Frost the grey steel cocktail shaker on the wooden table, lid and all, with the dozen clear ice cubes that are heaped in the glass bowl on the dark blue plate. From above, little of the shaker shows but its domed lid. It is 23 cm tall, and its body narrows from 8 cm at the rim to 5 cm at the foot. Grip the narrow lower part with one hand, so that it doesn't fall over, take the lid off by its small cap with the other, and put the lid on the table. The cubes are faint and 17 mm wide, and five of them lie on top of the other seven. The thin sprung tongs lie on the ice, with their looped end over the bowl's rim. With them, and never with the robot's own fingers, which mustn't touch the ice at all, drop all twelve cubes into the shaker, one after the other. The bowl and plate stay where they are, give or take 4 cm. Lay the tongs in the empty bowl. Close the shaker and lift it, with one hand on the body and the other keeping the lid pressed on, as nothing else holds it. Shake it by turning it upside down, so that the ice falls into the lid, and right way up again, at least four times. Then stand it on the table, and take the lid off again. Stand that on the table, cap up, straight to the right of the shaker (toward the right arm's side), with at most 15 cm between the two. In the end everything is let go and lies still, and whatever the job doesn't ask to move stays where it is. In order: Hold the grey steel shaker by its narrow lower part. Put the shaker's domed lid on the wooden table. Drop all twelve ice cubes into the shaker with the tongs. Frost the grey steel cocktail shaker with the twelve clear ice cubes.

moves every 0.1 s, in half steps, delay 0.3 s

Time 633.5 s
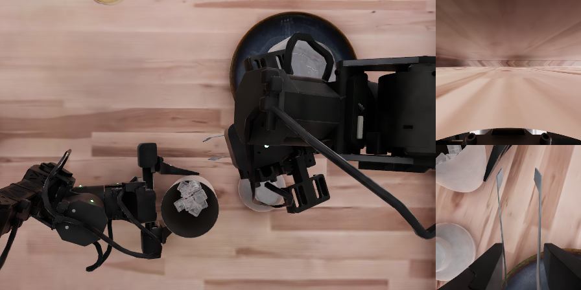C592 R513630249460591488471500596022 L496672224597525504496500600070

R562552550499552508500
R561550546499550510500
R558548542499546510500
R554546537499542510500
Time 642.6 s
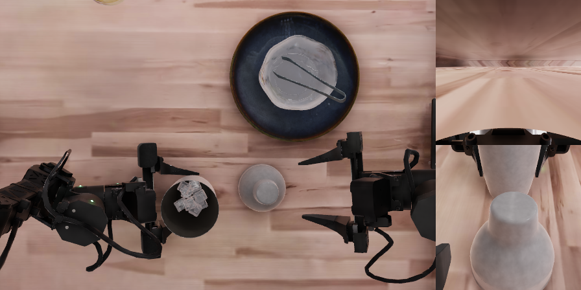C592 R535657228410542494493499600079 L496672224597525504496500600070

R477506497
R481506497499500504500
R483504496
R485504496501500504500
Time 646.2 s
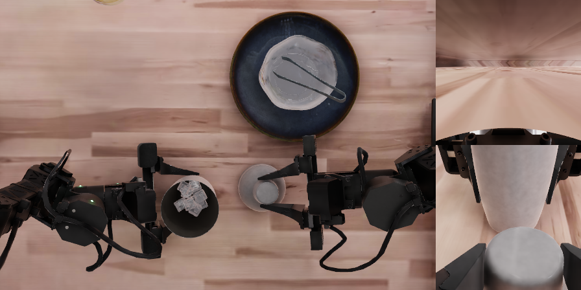C592 R521663226405532493492499600040 L496672224597525504496500600070

R498498498
R494494497
R487482496
R483470492
R481458491
R479450491
R481440493
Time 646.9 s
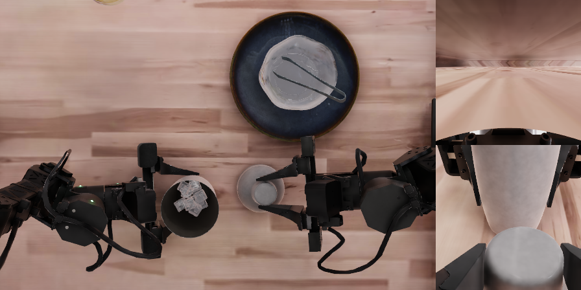C592 R519662226406533493492499600040 L496672224597525504496500600070

R483432494
R489426495
R495420497
R502418502
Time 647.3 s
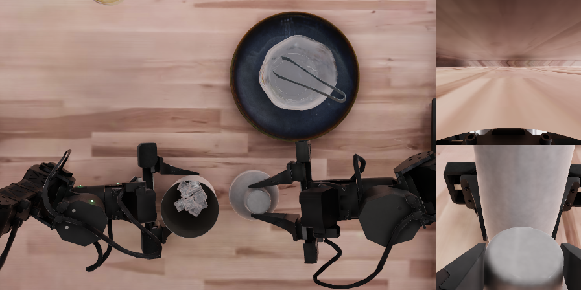C592 R515652224406533493492499600040 L496672224597525504496500600070

R511418505
R517422506
R519428509
R521436509
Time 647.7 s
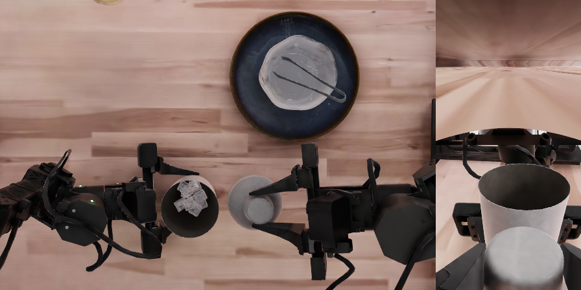C592 R515637224406533492491499600040 L496672224597525504496500600070

R521446509
R517460506
R511474505
R504486501
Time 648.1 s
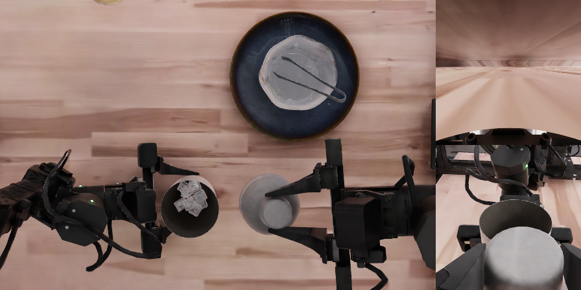C592 R519624226406533492491499600040 L496672224597525504496500600070

R500494502
R500494502
hold
R500496500
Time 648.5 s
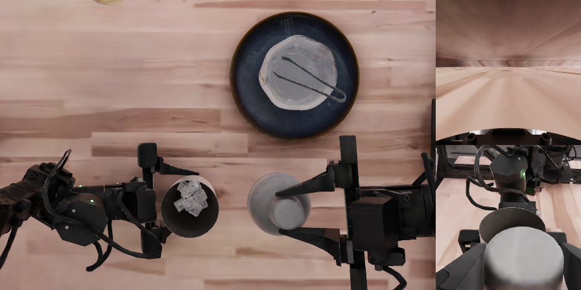C592 R521620226406533492491499600040 L496672224597525504496500600070

R500496498
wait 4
R488496498
R456490490502494500490
R415486482502488500490
R386490482502486500490
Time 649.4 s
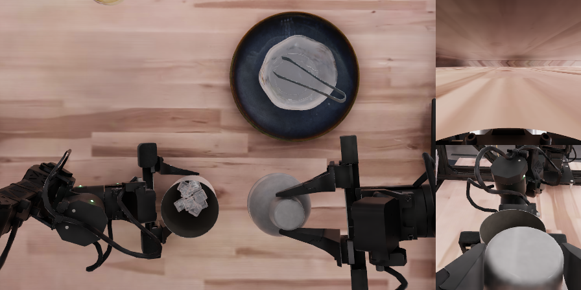C592 R521620226406532492491499600040 L496672224597525504496500600070

R377500489502486502490
R393510497500488502490
R427512500500492502490
R469506498
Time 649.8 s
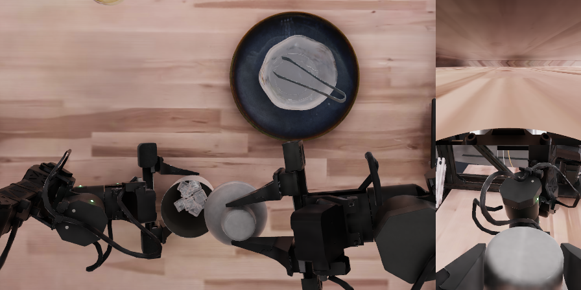C592 R503618224406532486485499599040 L496672224597525504496500600070

R494502499
hold
hold
hold
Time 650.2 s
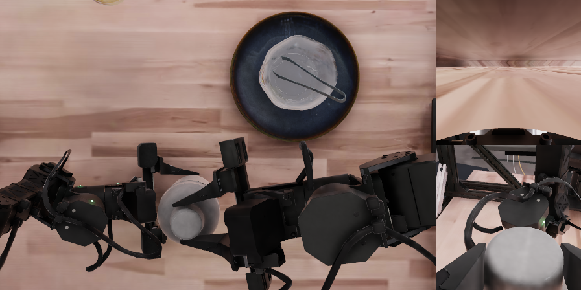C592 R491620223407531482480499598040 L496672224597525504496500600070

R500508500
R500514500
R500516500
R500514500
R500514500
R500512500
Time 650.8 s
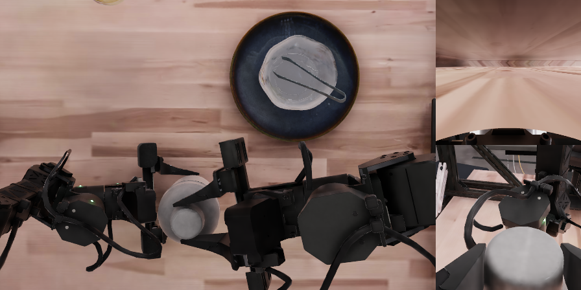C592 R491621223407531482480499598040 L496672224597525504496500600070

R500510500
R500512500
R500510500
R500510500
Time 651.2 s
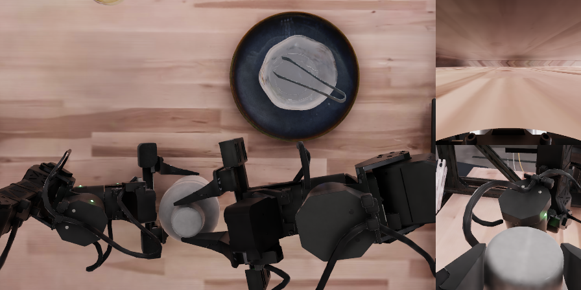C592 R491623223407531482480499598040 L496672224597525504496500600070

R500512500
R500512500
R500510500
R500512500
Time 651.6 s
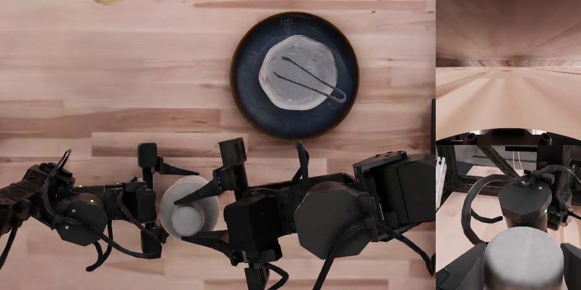C592 R491625223407531482480499598040 L496672224597525504496500600070

R500510500
R500512500
R500510500
R500508502
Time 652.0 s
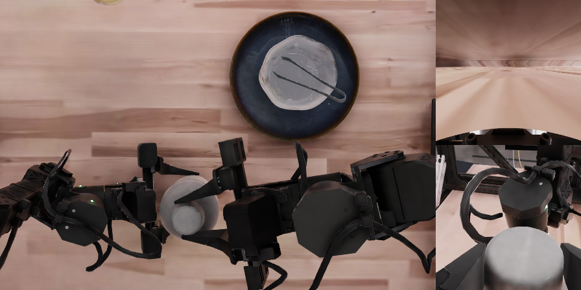C592 R491626223407531482480499598040 L496672224597525504496500600070

R502508502
R502508500
R500508500
R502508500
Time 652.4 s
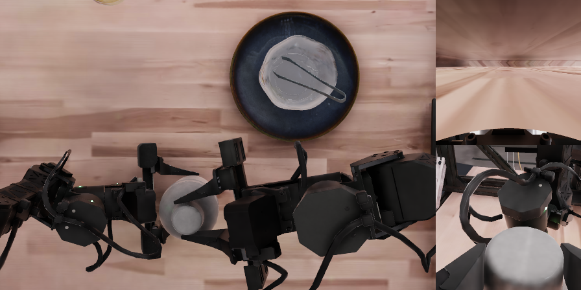C592 R490626223406530482480499598040 L496672224597525504496500600070

R500508502
R500504500
R500504500
hold
R500492500 L498488500
R500480500498500498490 L498476500
R498474500 L498470498
R498470500 L500464498
R498472498 L500464498
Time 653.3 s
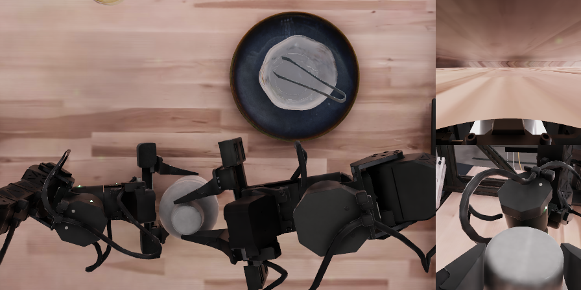C592 R490626223406530481480499598040 L496672224597525504496499600070

R498470500 L498464498
R498472498 L500464498
R495476505492500499490 L497468490492502497490
R491478509486500498490 L494468487483502496490
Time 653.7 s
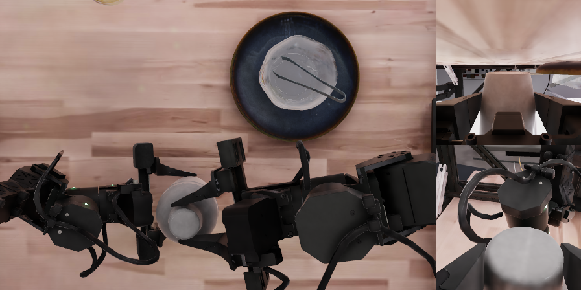C592 R490620223407531481480499598040 L495666224596526504497499600070

R488476512482502499490 L491468481479502495490
R489480508484502498490 L492470483483502496490
R489484510481500497490 L492472483481502497490
R488486512477500497490 L491474481477500495490
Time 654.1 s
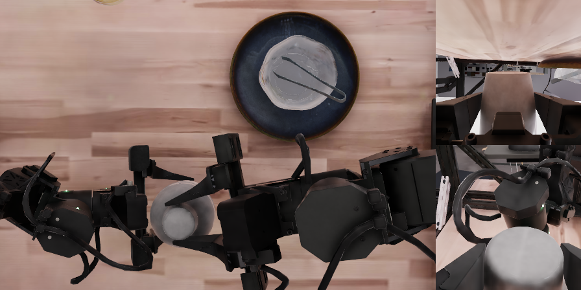C592 R488615225407530480481505598040 L494661222597526501497506600070

R486486514475500497490 L491474479475500495490
R491494507486500498490 L496480484485502496490
R491494507486500498490 L494480487485502496490
R489494508480500499490 L492478485479500495490
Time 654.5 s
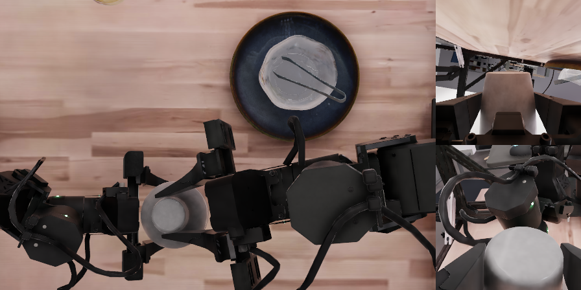C592 R486612227407529477482519597040 L492657218597524497498519598070

R486490512475500497490 L491474481475500495490
R491494507484500498490 L494480487485500496490
R491496505486500498490 L494478489485502496490
R489498508481500497490 L490478485479502497490
